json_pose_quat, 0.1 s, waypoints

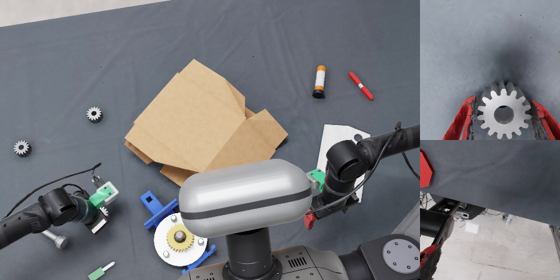R 154 -245 155, -29 5 -96, 21 -97 -11, 98. L 317 300 26, 12 -23 -97, -88 -48 1, 42. Camera -26 80 1287, 36 -8 -93, -22 -98 0
{"right": {"position": [0.154, -0.245, 0.155], "rotation": [0.040, -0.983, -0.111, 0.143], "gripper": 0.098}, "left": {"position": [0.317, 0.300, 0.026], "rotation": [0.068, 0.853, -0.505, 0.110], "gripper": 0.042}}

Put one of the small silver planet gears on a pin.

{"left": {"position": [0.316, 0.300, 0.026], "rotation": [0.065, 0.855, -0.503, 0.108], "gripper": 0.000}}
